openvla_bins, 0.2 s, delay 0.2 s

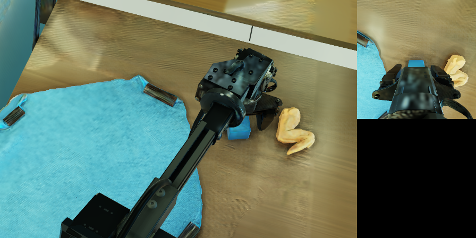R 86 1 744, 0 39 92, 100 -6 2, 51. Camera 710, 0 -41 -91

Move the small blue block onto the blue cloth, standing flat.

128 129 130 129 128 128 234
